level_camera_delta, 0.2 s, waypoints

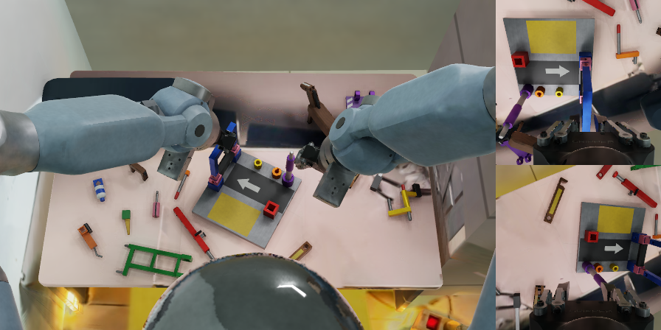R 117 1053 491, -16 95 28, -88 -27 39, 47. L -45 1071 571, 20 91 37, -88 0 47, 23. Camera 1215, 0 90 43, 100 0 0

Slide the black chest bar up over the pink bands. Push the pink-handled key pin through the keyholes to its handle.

R471517511506502511487 L496477492500500500502
